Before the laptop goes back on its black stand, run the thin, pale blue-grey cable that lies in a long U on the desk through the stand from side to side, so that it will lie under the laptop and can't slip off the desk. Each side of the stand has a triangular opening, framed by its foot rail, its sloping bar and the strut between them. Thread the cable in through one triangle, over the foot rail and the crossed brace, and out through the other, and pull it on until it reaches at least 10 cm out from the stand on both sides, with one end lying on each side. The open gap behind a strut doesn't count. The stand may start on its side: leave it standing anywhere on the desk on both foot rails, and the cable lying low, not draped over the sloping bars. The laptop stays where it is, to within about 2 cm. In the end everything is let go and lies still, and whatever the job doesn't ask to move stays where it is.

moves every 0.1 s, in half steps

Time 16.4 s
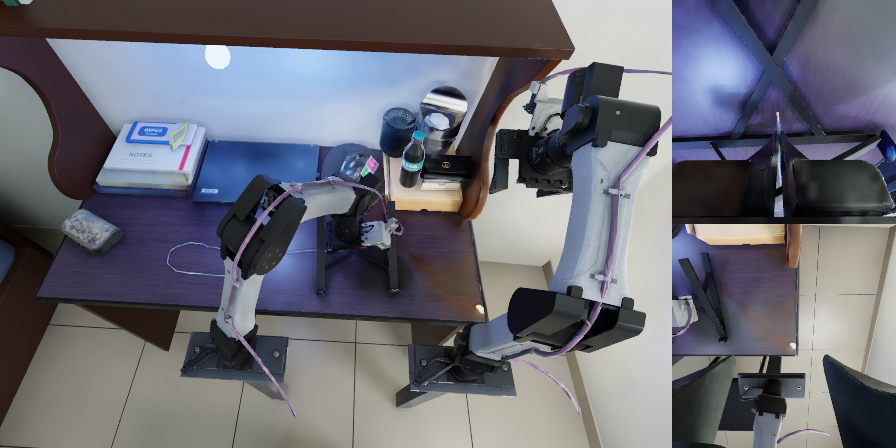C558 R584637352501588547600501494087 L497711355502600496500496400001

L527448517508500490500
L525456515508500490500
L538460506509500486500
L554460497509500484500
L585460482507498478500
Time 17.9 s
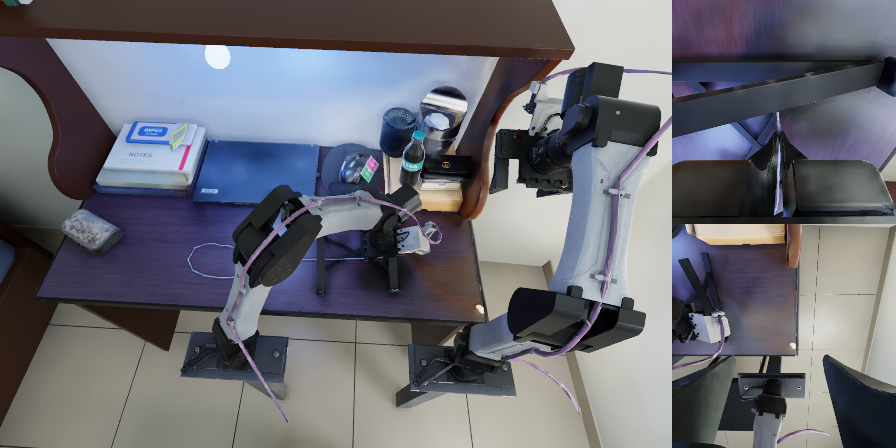C558 R584637352501588547600501494087 L522709349521598502500502400001

L511500485494498498520
L513498485494498498514
L513498485
L511496487
L508494492
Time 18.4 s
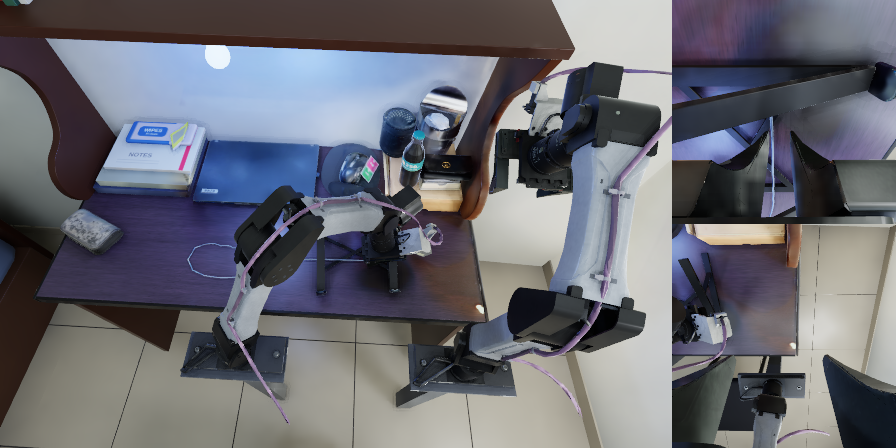C558 R584637352501588547600501494087 L523710347521598500500500400020

L506480496500500496500
L504468502500500492500
L500458504503500486500
L496450506503500478500
L474452507506502460500
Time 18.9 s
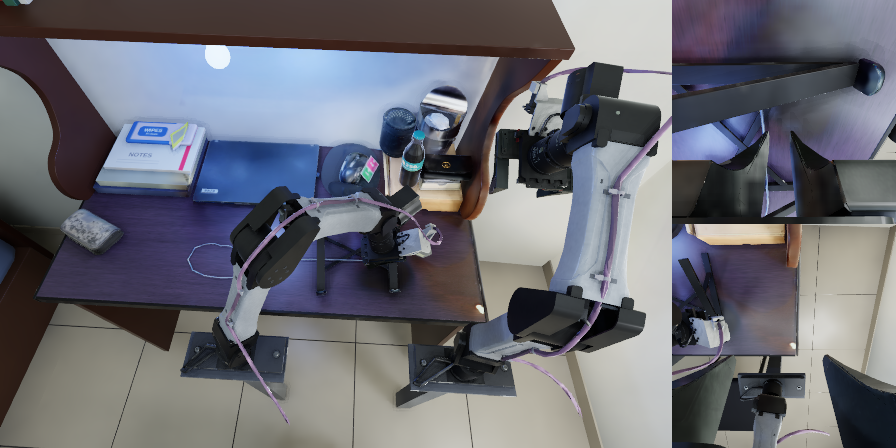C558 R584637352501588547600501494087 L523708345526596498500498400020

L453460510505500444500
L438468505503502444500
L442474497501506446500
L462478492502510456500
L476480491502510466500
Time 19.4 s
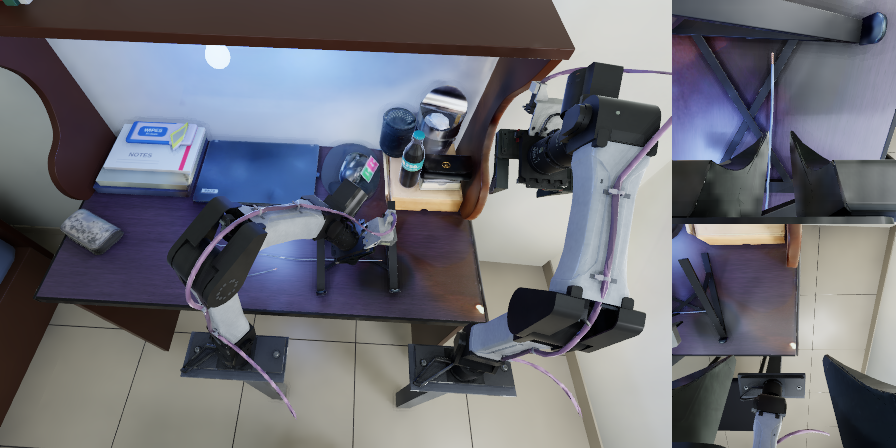C558 R584637352501588547600501494087 L512706347554584501504498400020

L492480494503510478500
L498480498505508486500
L500480502506506490500
L498480506508504492500
L498482506508502492500
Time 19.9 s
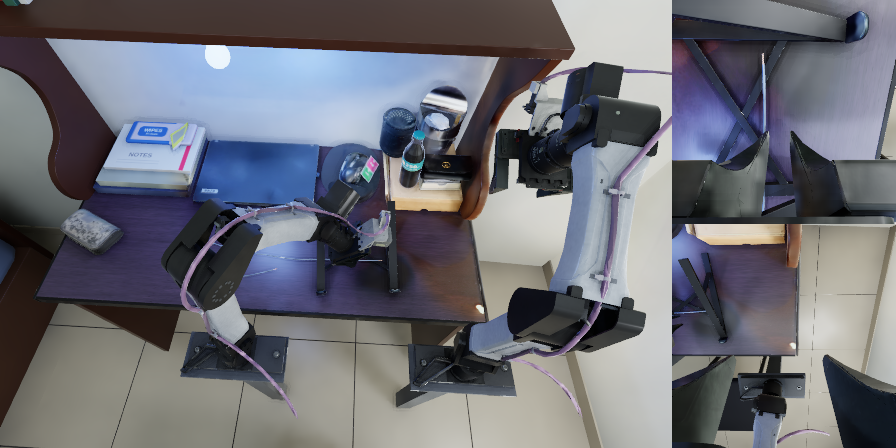C558 R584637352501588547600501494087 L512706345559580497501496400020

L496482508508502492500
L498484506506502494500
L498492504
hold
hold
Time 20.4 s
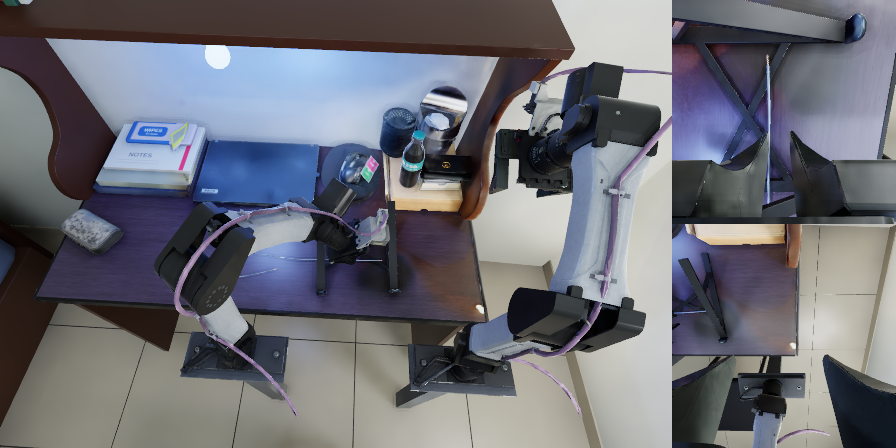C558 R584637352501588547600501494087 L511704346562578499499499400020

hold
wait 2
L508508504500502500500
L514518509500506500500
L515530511500508502500
L515542511498510504500
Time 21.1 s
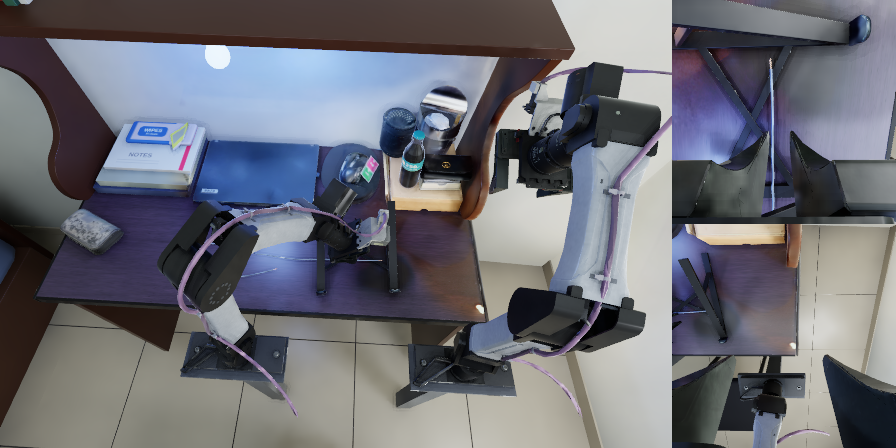C558 R584637352501588547600501494087 L512706347563578499497500400020

L514542509498508504500
L514536509
L512530507
L508532500
L504528496
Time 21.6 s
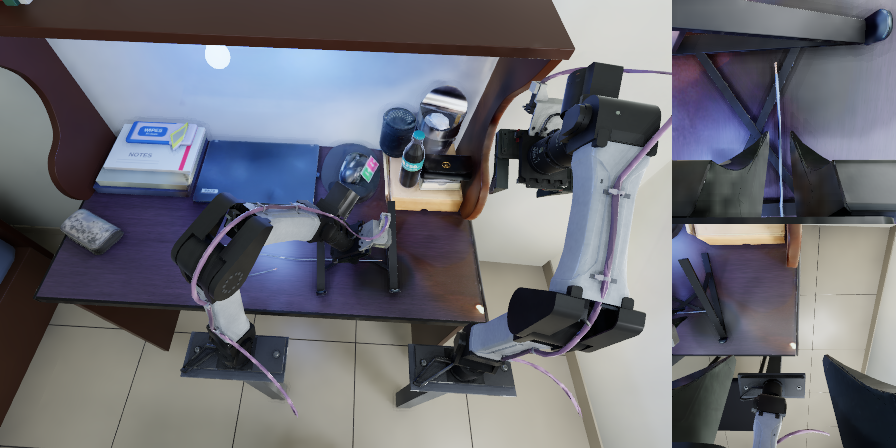C558 R584637352501588547600501494087 L514710349563578499495502400020

L500526492494500504500
L498524492494500504500
L499524490492500504500
L497524490492500506500
L497524490492500506500
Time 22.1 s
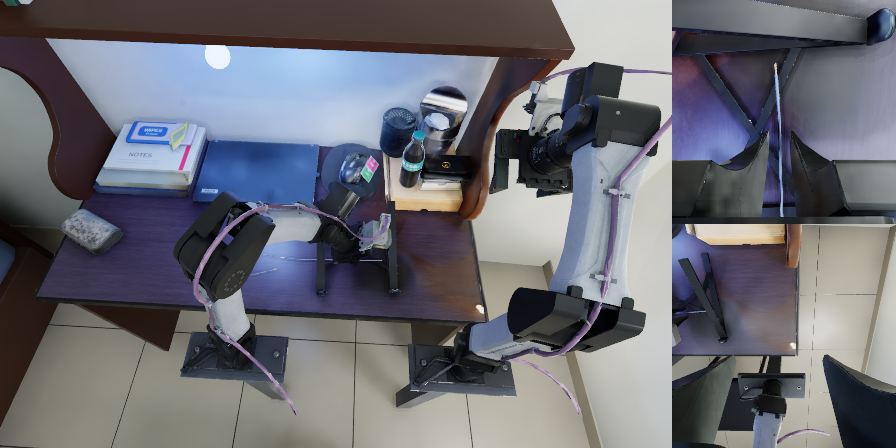C558 R584637352501589547600501494087 L514711349563578498495501400020

L498518492494500504500
L500508496
L500506496
L500506498
L498506498
L498506500
L498506500
L498506500
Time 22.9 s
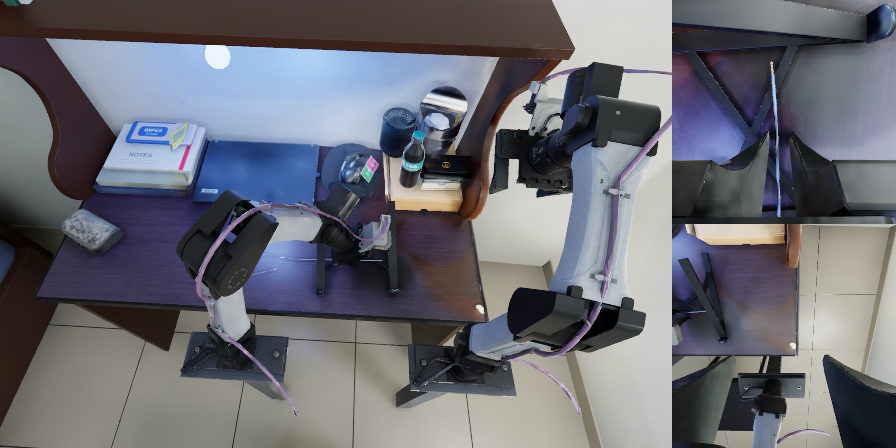C558 R584637352501589547600501494087 L514712349563578497495500400020

L498504500
L498504500
L498504500
L496504502
L496504502500500502480
L498504502500500502480
L496504502502500504493
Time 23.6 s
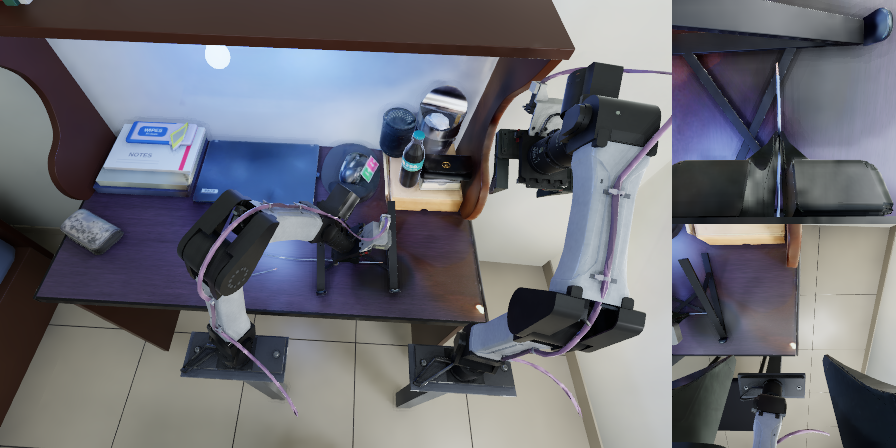C558 R584637352501589547600501494087 L515712348564577495495498400001

L496504504
L496504504
L494504506
L494494506
L494484506
L496466506
L498446508
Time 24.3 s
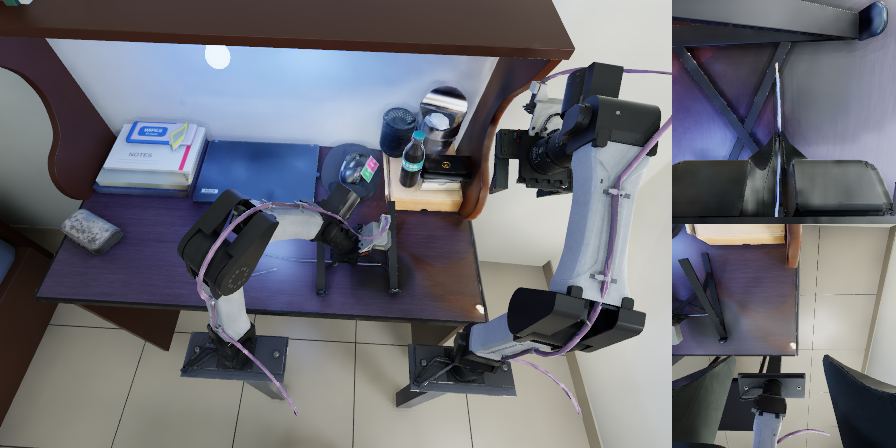C558 R584637352501589547600501494087 L513712346560579492495494400001

L503440514510500499500
L511434523514500493500
L519434529519500489500
L519438527517500489500
L518448537517502489500
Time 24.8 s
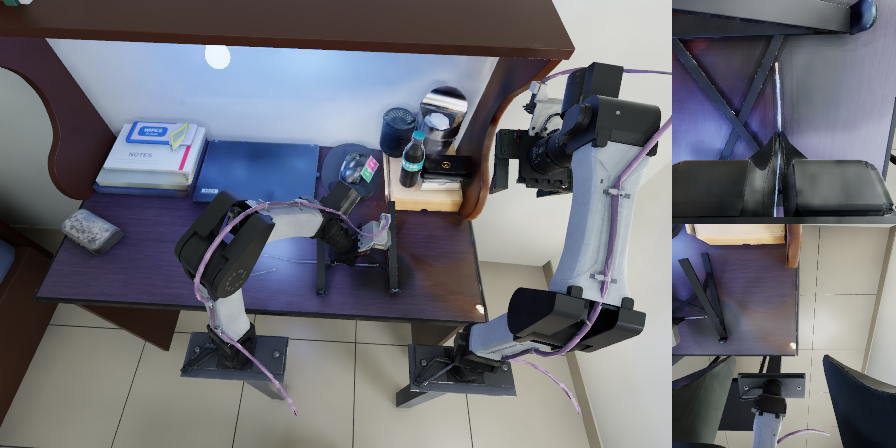C558 R584637352501589547600501494087 L512710346558581491496492400001

L520452547517504489499
L523458561515510489500
L521470569512512491500
L519478561510514493500
L518476547512512491499
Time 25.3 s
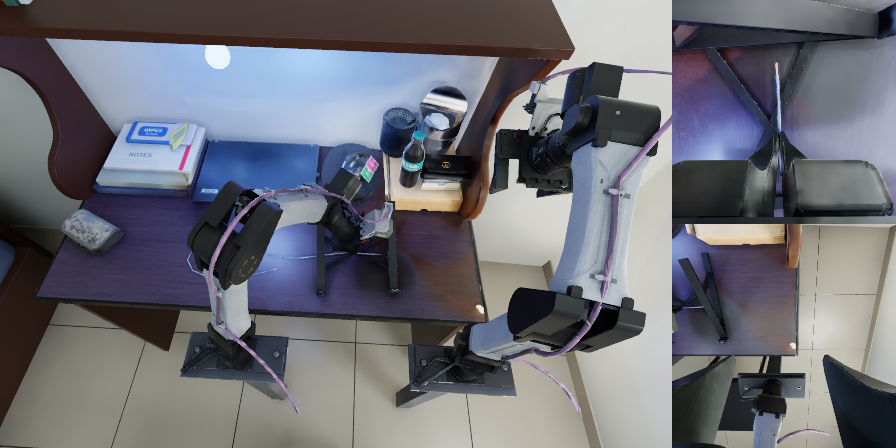C558 R584637352501589547600501494087 L513709354558581490492494400001

L518470533512510491500
L517468525510508491500
L515466521510506491499
L513468521508504490500
L513468519508504490499
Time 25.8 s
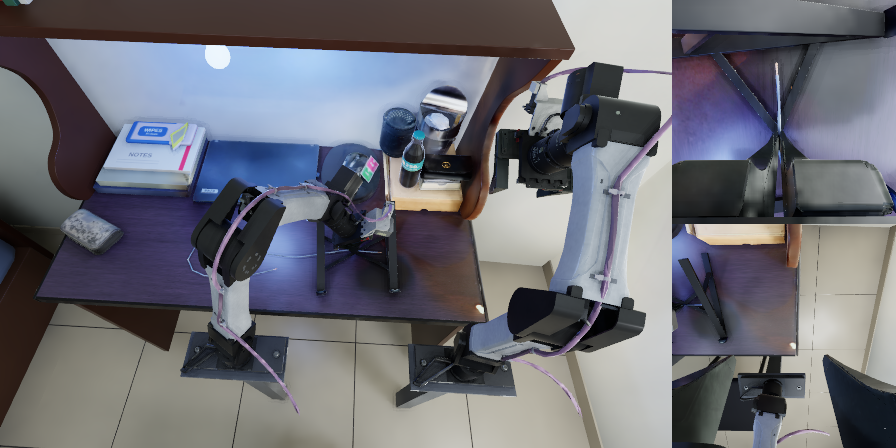C558 R584637352501589547600501494087 L514709355559580490490495401001

L513468519508504490500
L509472514508502492500
L506478508506502494500
L504482506504500496499
L504482506
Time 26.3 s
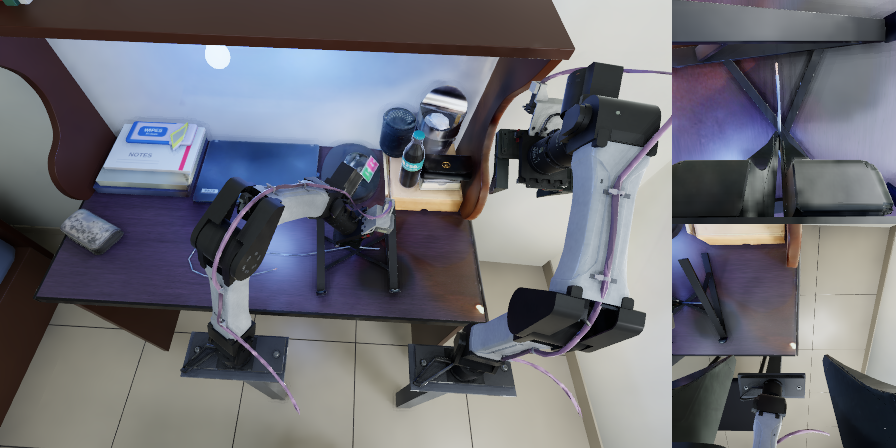C558 R584637352501589547600501494087 L515708357561579491488497401001

L504484504
L502488504
L502492502
hold
hold
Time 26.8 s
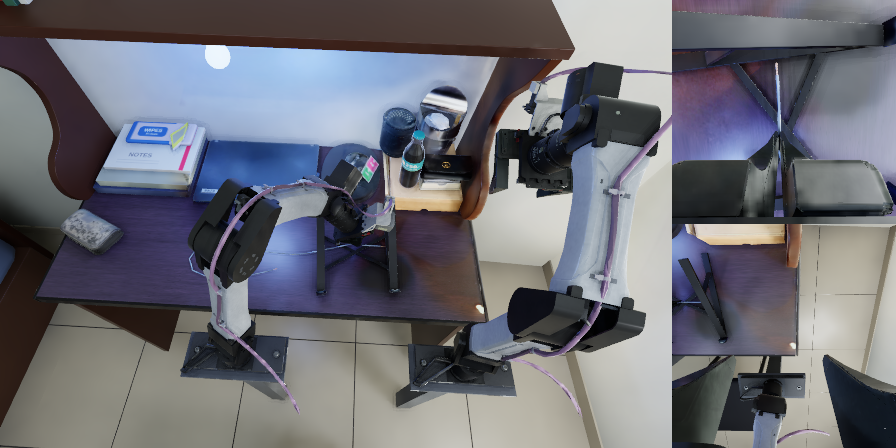C558 R584637352501589547600501494087 L516706358562578492488499401001

hold
L512502501500500498500
L524504501500502496500
L542506502498504494500
L554512501496504492500
L562526495494504492500
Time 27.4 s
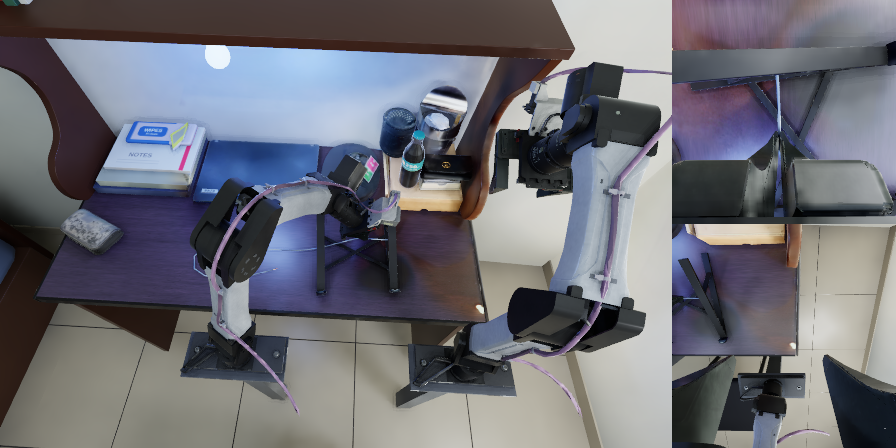C558 R584637352501589547600501494087 L522702361566575494487504401001

L557544487490502496500
L543548484488500499499
L531546486488500501500
L519538487490500501499
L513534489492500502500
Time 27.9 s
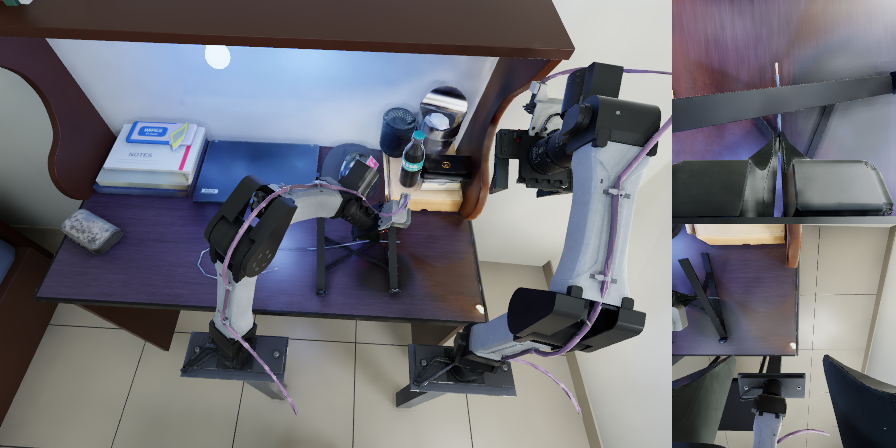C558 R584637352501589547600501494087 L528705360569572493487503401001

L509530488492500504515
L507532486492502504516
L505532488492502506512
L505534488492502506500
L503528488494500504500
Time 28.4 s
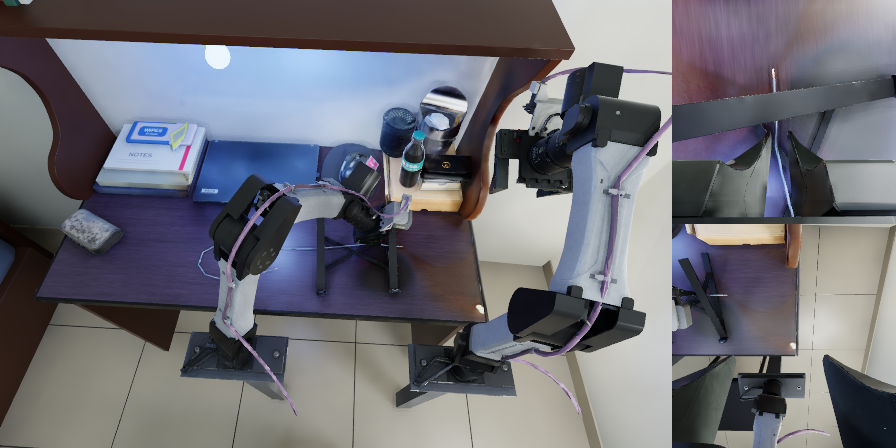C558 R584637352501589547600501494087 L529708359568573491486500401016

L500514492
R494512502502490502460 L496490496
R490522503504480502460 L488476495
R474552507510450504460 L474438497
R460570506518426509474 L466396504
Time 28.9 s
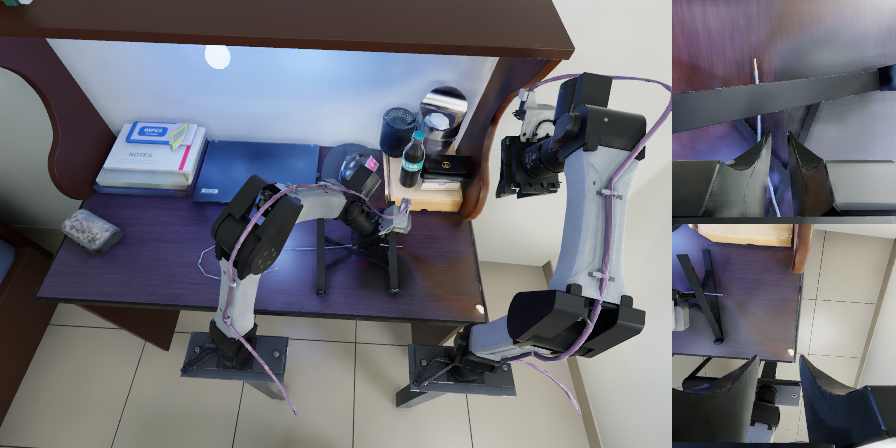C558 R583644354495588548600502506033 L526708355564576485486492401016

R446582501521406511482 L453350516510500493500
R438588503523396513495 L440328529519500487500
R433592509527388515500 L416340530519490489500
R431594511531386516500 L403362523518482491500
R427608512537390522500 L383388518514468497500
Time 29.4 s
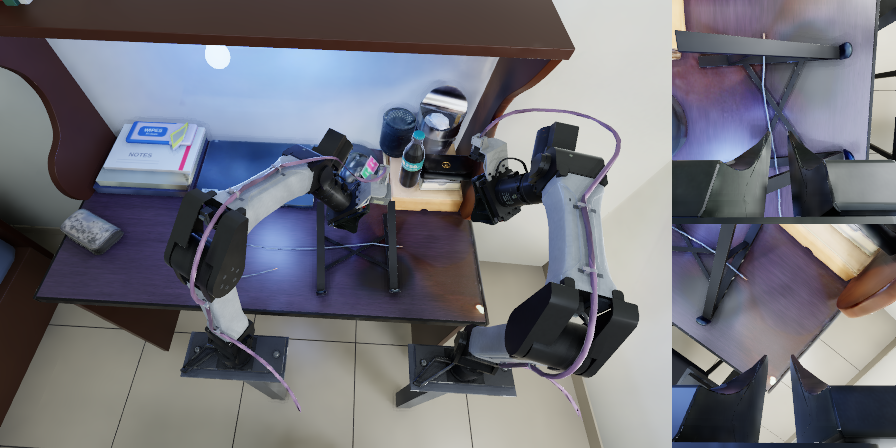C558 R573665355459581542577506563022 L510681357566575492496494400016

R423626514537394528500 L371402516514458499500
R421640508534412534500 L361416511510450502500
R420640506534430540500 L356432505506446508500
R424618498530448540500 L372454498501450510500
R430598494524462539500 L388466498501456510500
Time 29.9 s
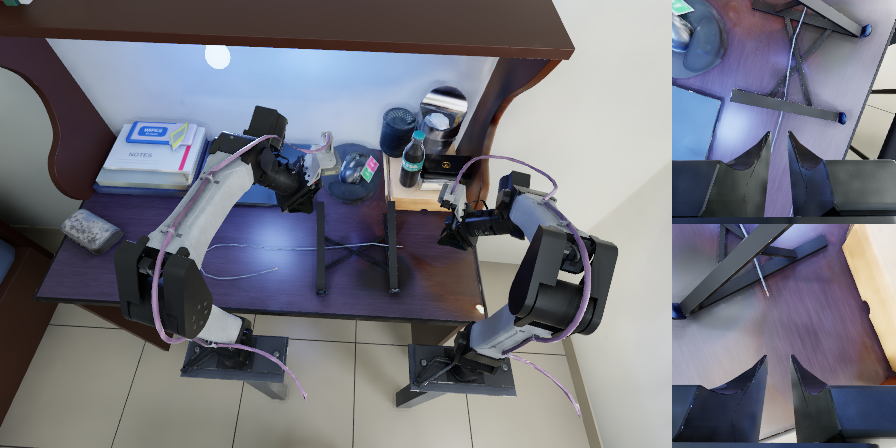C558 R562696357430565528539503592022 L485664360564575516527498404016

R444562493518474533500 L418476498502468508500
R454538494513480527500 L440480499502478506500
R468512496509488520500 L464486498504488504500
R476500497507492514500 L478484499506492504500
R480496495505494512500 L484484499508496504500
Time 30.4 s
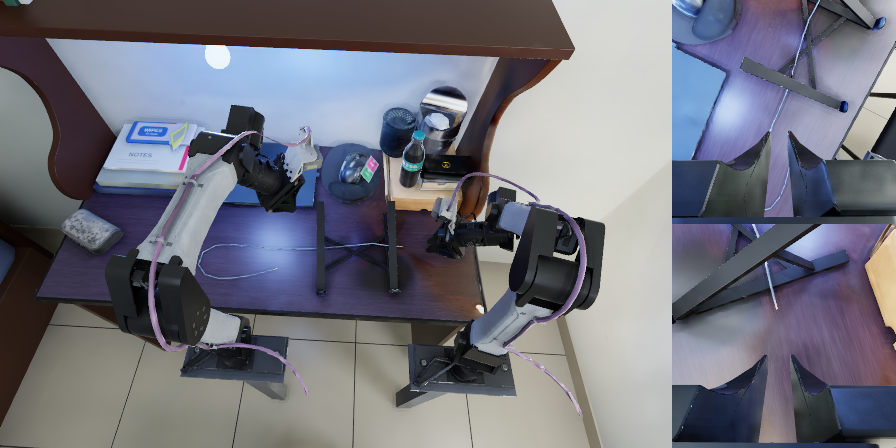C558 R558703356421556525531501595022 L477663360560577521537496407016

R482496495503496510500 L486484499508496504500
R484498495502496508500 L486484499508496504500
R486500495500498508500 L486484499508496502500
R488500495500498506500 L488486499506496502500
R492500498 L492492500
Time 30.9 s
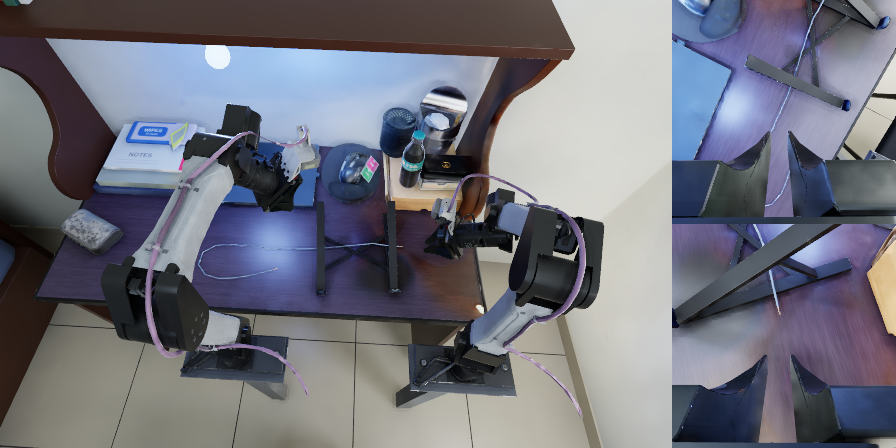C558 R556703356419554524530501596022 L475661359559577524539499408016

R494500498 L496498500
R498500500
hold
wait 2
R486504505500504502500
R469506510502506504500
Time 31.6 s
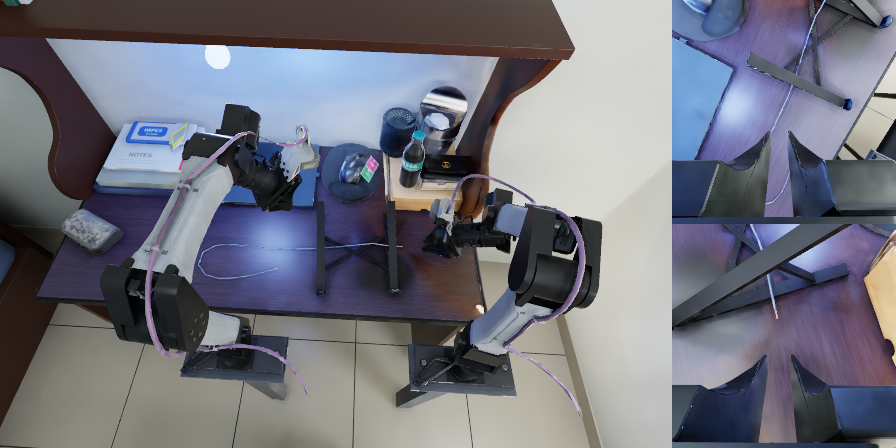C558 R554704357419553526529497596022 L475661359559577525539500408016

R437510511496512508500
R415508512493520512500
R422504504485522513500
R444508493475524513500
R474518495476522507500
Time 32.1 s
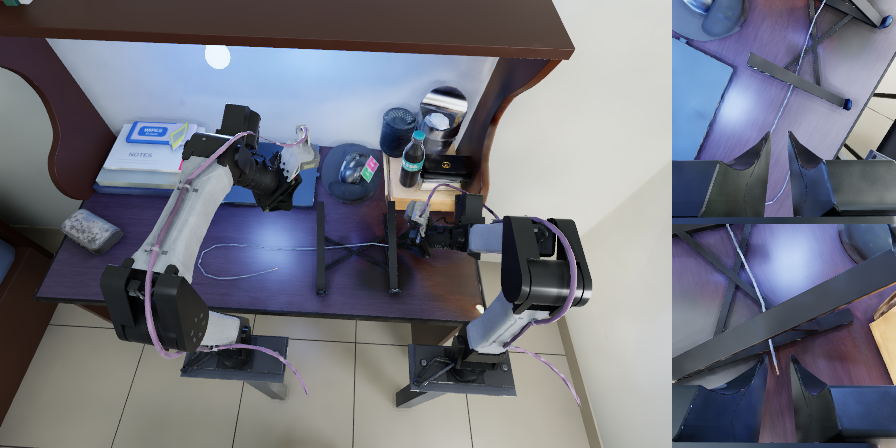C558 R539707361417546532533493594022 L475661359559577525539500408016

R488526497480518503500
R498532498484514499500
R502536498486512497500
R504524498490510498500
R506520498492508496500
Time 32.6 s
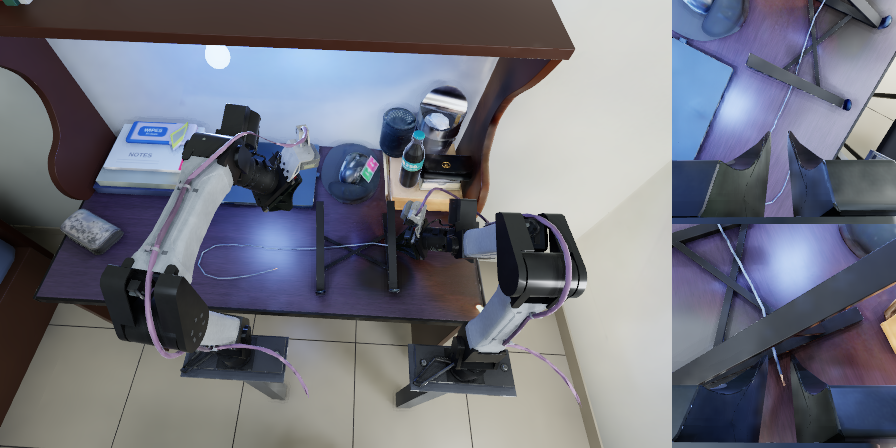C558 R537709361417544534537498593022 L475661359559577525539500408016

R506520496492506494500
R508520496492506494500
R508520496492506494500
R508520496492506494500
R506520496492506494500
R506520496492506494500
R508520496492506494500
R508520496492506494500
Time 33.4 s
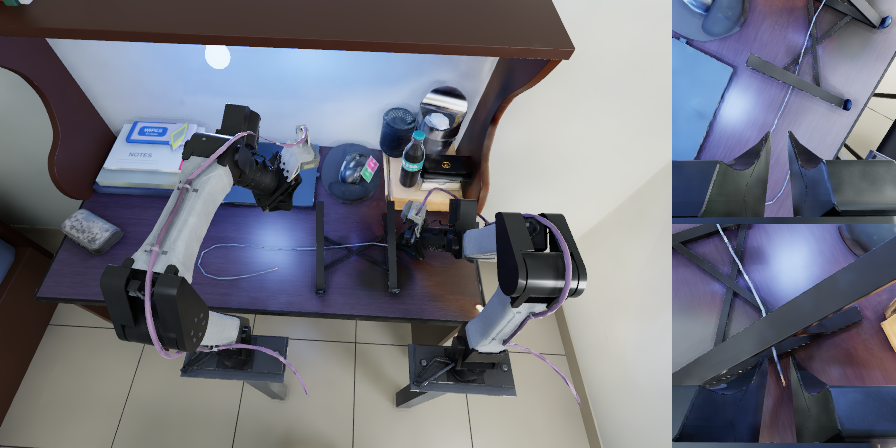C558 R537710361417544534538499593022 L475661359559577525539500408016

R506520496492506494500
R506520496494506494500
R508520496494504494500
R508520496494504494500
R508520496494504492500
R508510498494504494500
R510500502494504494500
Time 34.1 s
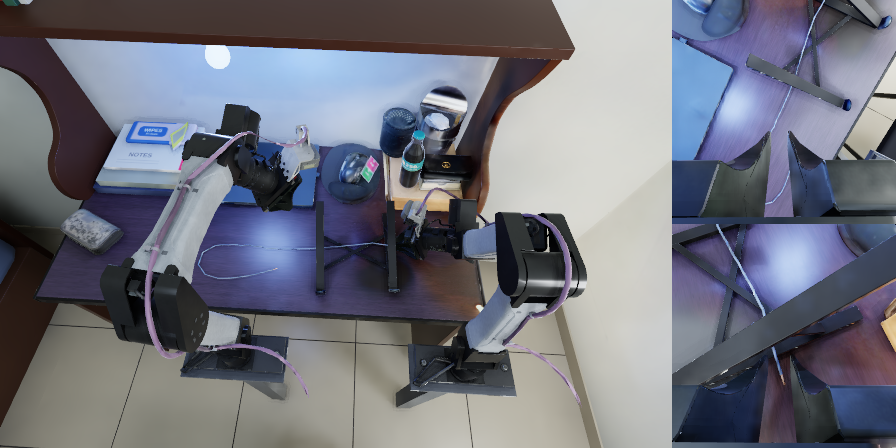C558 R537710361417544534538500593022 L475661359559577525539500408016

R510506504494504494500
R510514504496504494500
R508508506
R506508506
R508508506
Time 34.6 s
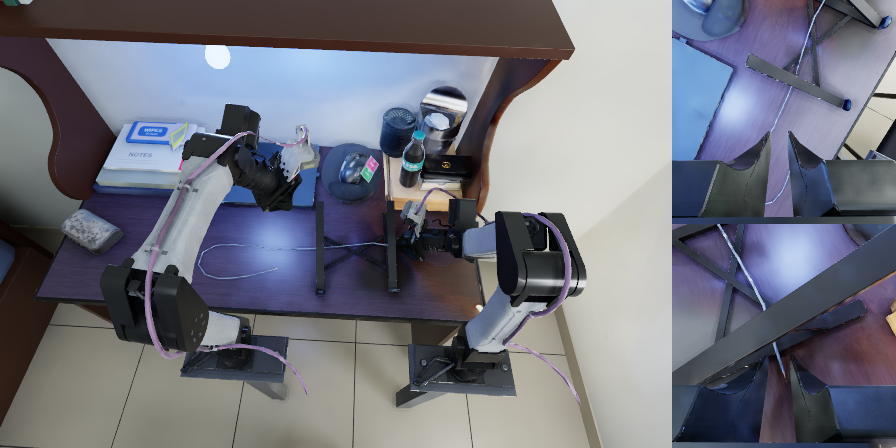C558 R537711361418546533539502592021 L475661359559577525539500408016

R508508506
R508508506
R508508506
R508508506
R508508506
R508508506
R508508506
R508508506
R508506506
R508506506
R508508506500502496478
R508508506500502496478
R508506504500504496492
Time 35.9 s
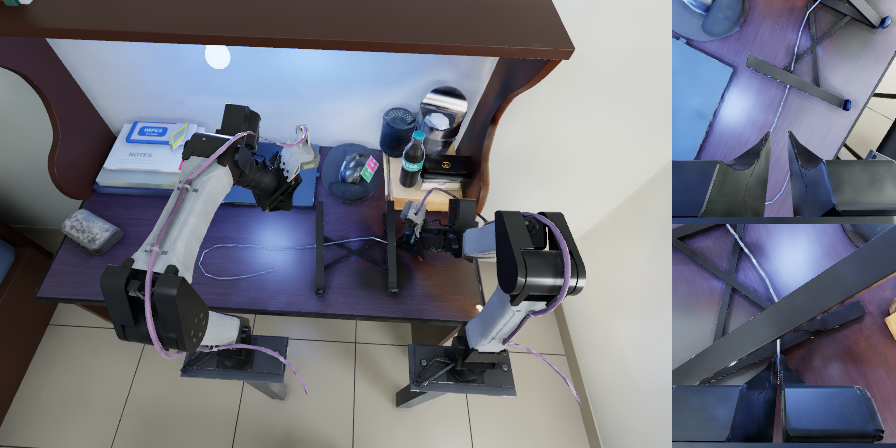C558 R537711361418546533538501592001 L475661359559577525539500408016

R508506502
R508506502498504496500
R506506502
R516494503
R526484503
R544478498
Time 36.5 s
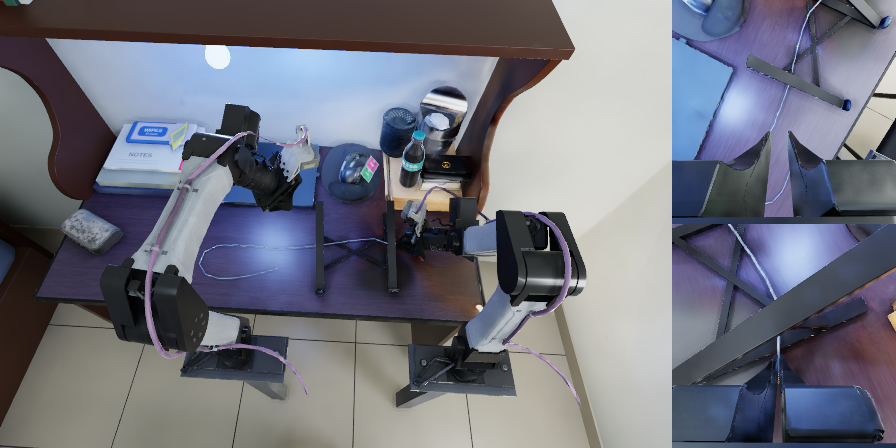C558 R539711360418547531538505592001 L475661359559577525539500408016

R564472497506502496499
R596476493512500495499
R619480492520498491499
R620482500531494490499
R610486508537488490499
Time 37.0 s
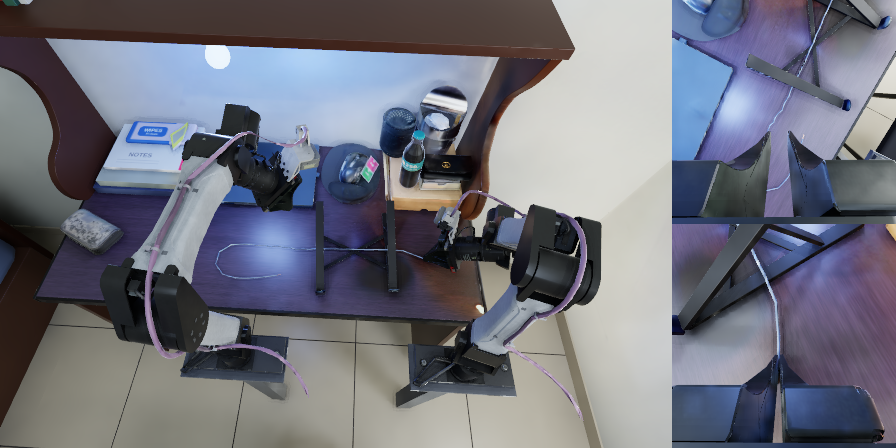C558 R558711351419551529543518588001 L475661359559577525539500408016

R581486518539486488499
R563488525539488488499
R539488526533490488499
R527488525524494491499
R521488523518496493499
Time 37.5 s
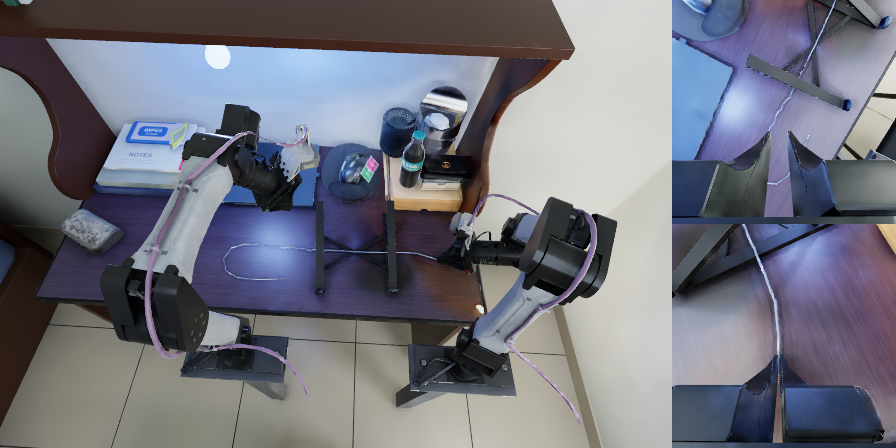C558 R565711350419550530539507592001 L475661359559577525539500408016

R519488523514498493499
R519488523512500495499
R517488523512502495499
R513488519510502497499
R505488514508502500499
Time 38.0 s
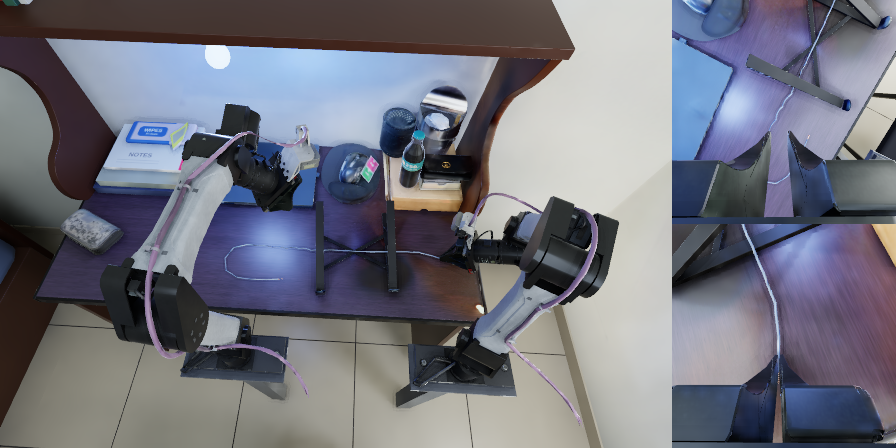C558 R567711351420551531538504592001 L475661359559577525539500408016

R503488512508502500499
R499488510506500502499
R498488506
R498488506
R496492504
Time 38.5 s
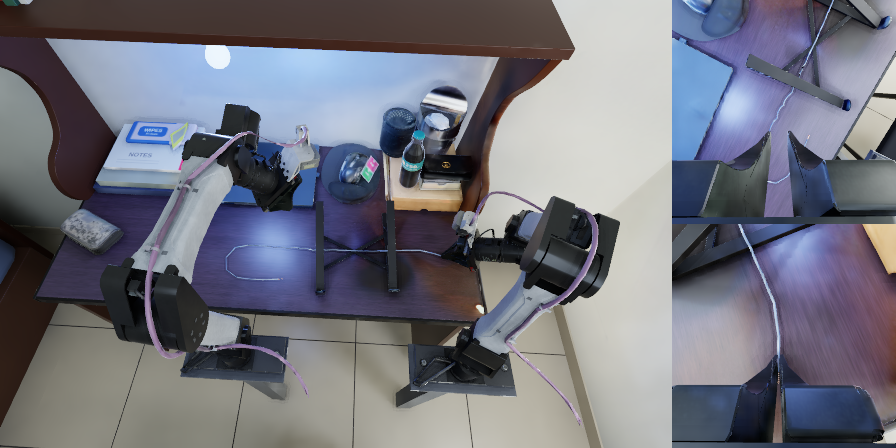C558 R568710353421552532538501593001 L475661359559577525539500408016

R496492502
R496492502
R496494502
R498496500
hold
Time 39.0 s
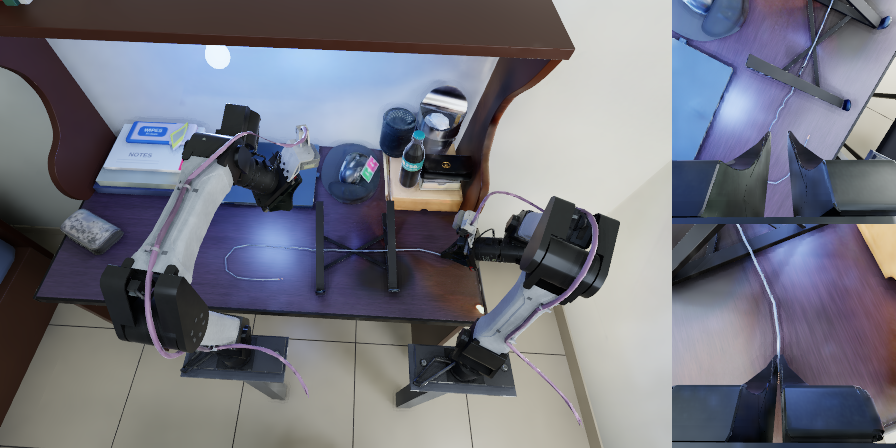C558 R568710353420550533538501592001 L475661359559577525539500408016

hold
hold
hold
R500498500500500498515
R500500500500500498515
R500500500500500498511
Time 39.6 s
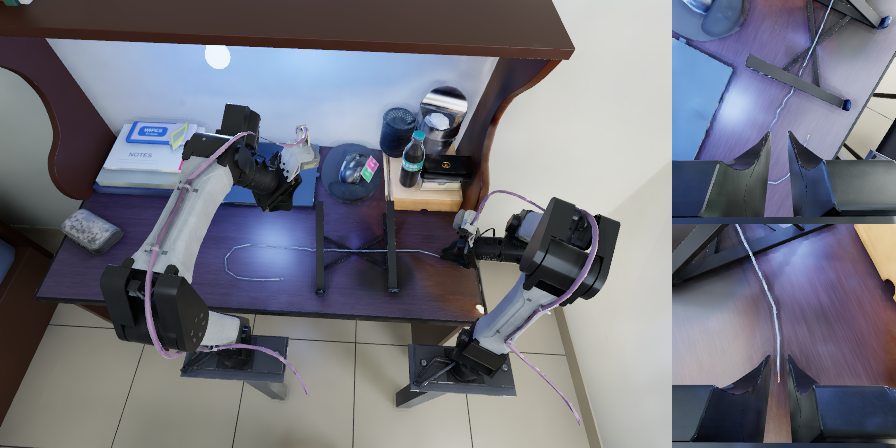C558 R568709353420550533538500592015 L475661359559577525539500408016

hold
R500504498
R500504498
R504488498
R510472499
R514434503496504492500
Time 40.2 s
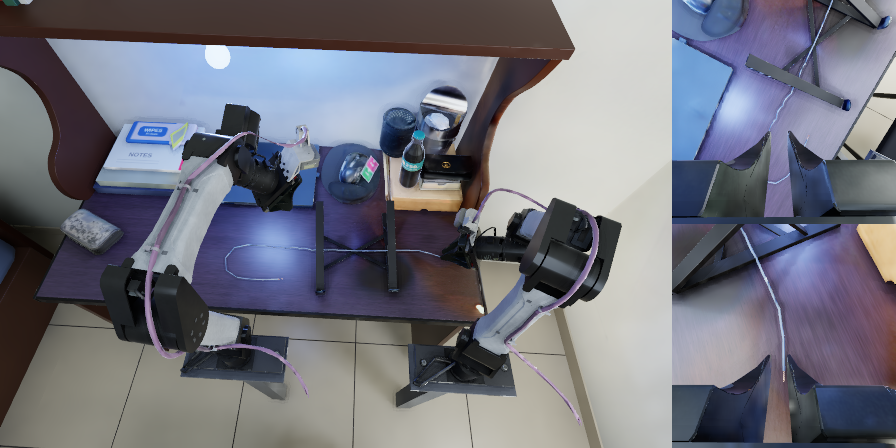C558 R568706352419550532538503592015 L475661359559577525539500408016

R520402509497508482500
R512376509490514467500
R500368508480522459500
R490388499472524461500
R494412496468530464500
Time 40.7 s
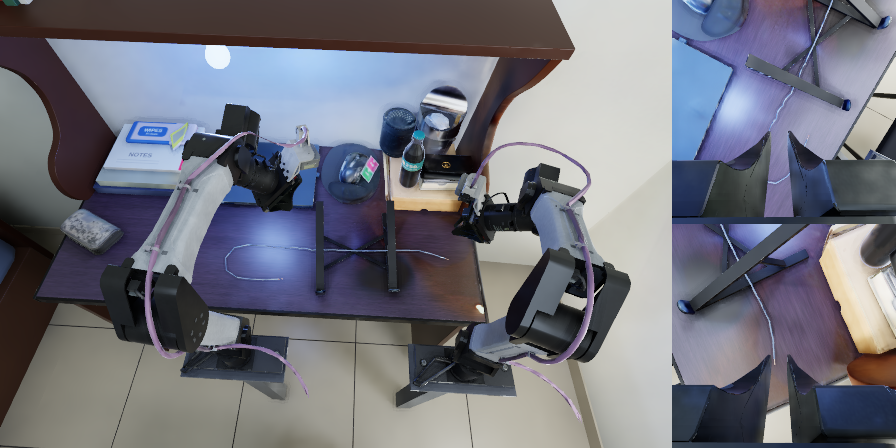C558 R567678355434566537544494590015 L475661359559577525539500408016

R504450492467528474500
R510472495473524479500
R512492497483516485500
R510500499488510491500
R508504496492506494500
